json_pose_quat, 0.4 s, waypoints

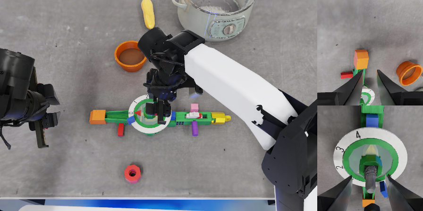R 322 18 101, 0 26 -96, -100 -2 -1, 43. L 271 232 163, 41 -13 -90, 90 21 38, 18. Camera 4 -1 706, 46 0 -89, 3 -100 2
{"right": {"position": [0.322, 0.018, 0.101], "rotation": [0.096, -0.710, 0.692, 0.092], "gripper": 0.043}, "left": {"position": [0.271, 0.232, 0.163], "rotation": [0.204, 0.623, 0.751, 0.081], "gripper": 0.018}}

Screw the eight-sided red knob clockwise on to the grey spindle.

{"right": {"position": [0.275, 0.025, 0.152], "rotation": [0.068, -0.735, 0.671, 0.062]}}
